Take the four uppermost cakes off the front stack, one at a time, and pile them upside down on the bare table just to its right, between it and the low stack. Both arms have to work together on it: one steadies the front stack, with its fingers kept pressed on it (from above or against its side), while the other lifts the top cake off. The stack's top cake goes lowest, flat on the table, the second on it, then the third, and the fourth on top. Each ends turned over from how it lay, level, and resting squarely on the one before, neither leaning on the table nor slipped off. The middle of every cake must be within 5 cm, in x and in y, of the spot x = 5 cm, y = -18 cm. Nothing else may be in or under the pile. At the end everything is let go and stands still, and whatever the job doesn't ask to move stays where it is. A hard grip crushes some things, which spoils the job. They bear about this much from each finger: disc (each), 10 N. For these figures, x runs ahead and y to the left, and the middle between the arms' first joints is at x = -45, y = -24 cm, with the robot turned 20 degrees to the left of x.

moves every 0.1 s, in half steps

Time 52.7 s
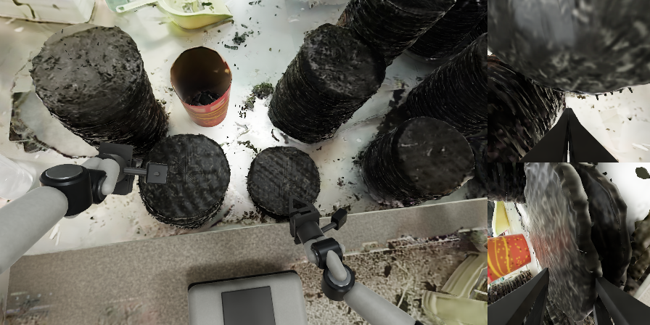C572 R544707289477558578516582445039e604635198 L443677301503596529490529405000e433570222

R508494471 L506508501502500500505
R513500455 L514502500502500500505
R515506445 L516504498500500500505
R510474453506482487500e544458501 L520504498500500500505
R510444463513468473500e560432523 L520502498502500500505
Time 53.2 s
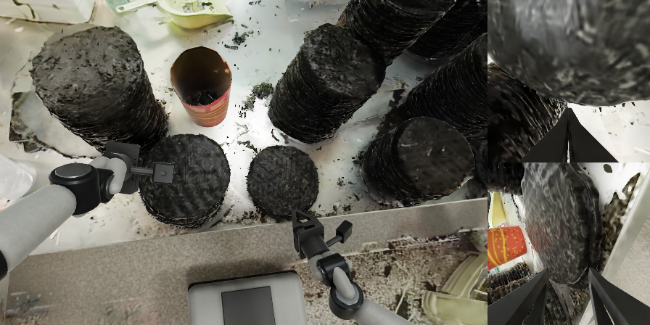C572 R545704278473558577524581447039e611630196 L447677302504595530489530405000e434570223

R514426482523454460500 L519504494500498500505
R520420500530450455500 L521504496500498500505
R514434504530448453500 L520502500502500502505
R502450498528448453500 L521504496500500502505
R503456504530450453500 L521504494500500500505
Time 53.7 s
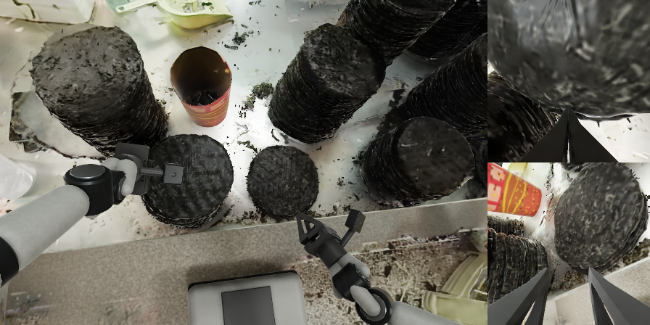C572 R546689276460552575568572487039e621613204 L451677302503595530490530405000e435569224

R505456511532452453500e514440538 L521504496500500500505
R505460511534452454500e510444535 L521504496500500500505
R506462515536452452500 L521504496500500500505
R508466519538454452500 L521504494500500500505
R505472513538454454500 L519506494500498502505
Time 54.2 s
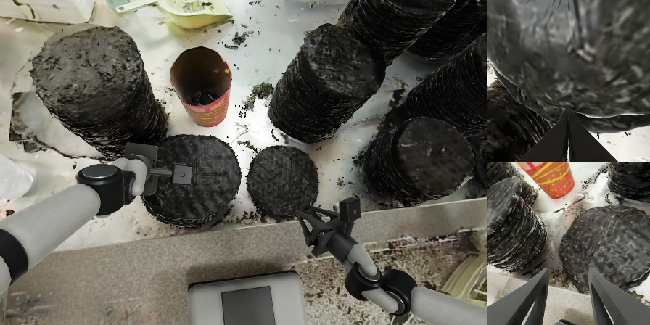C572 R545680279447547570584537539039e623602210 L456676302504595530489530405000e436569225

R503482506537456456500 L521506494500498502505
R503484508539454456500 L521506494500500500505
R499488506541454459500 L521506494500500500505
R497490506541454461500 L519506494500500500505
R490496501541454461500 L515506494500500500505
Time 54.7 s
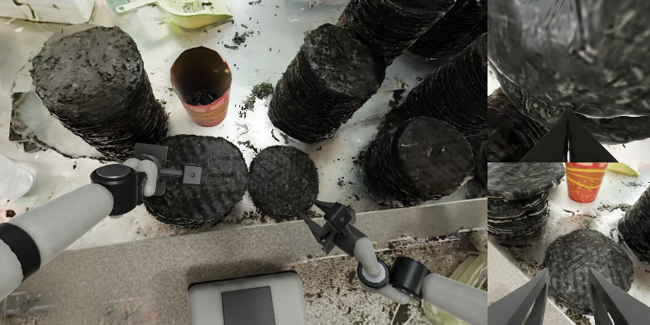C572 R545677280437545564566487574039e624598213 L461676302504595530489531405000e438569227

R484498502543452461500 L505506495500500500505
R477498505545452463500 L493506495500498500505
R469496506546454467500e496518503 L484504496500498500505
R463496508548454469500e494524501 L480504498500500500505
R461500507548456469500 L478504497498500500505
